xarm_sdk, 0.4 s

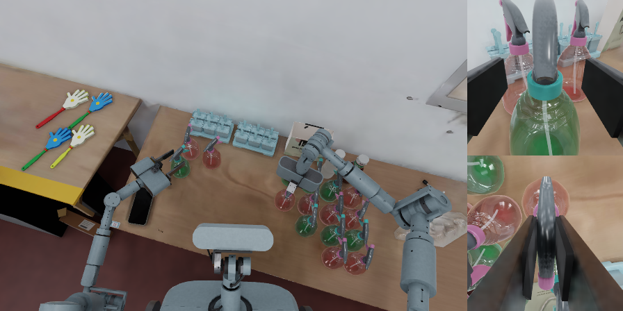R 505 -226 181, -1 0 -100, 46 89 0, 14. L 633 245 134, 69 -70 -17, -71 -70 0, 68. Camera 74 8 1336, 44 0 -90, 3 -100 2
right.set_servo_cartesian([505.3, -226.4, 181.0, -179.9, -0.4, 152.8])
right.set_gripper_position(135)
left.set_servo_cartesian([632.7, 244.7, 134.3, -178.3, -80.3, -47.0])
left.set_gripper_position(653)

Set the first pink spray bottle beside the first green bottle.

right.set_servo_cartesian([505.7, -224.3, 198.0, -180.0, -0.3, 150.7])
right.set_gripper_position(0)
left.set_servo_cartesian([613.7, 263.5, 152.6, -178.7, -80.4, -46.7])
left.set_gripper_position(654)
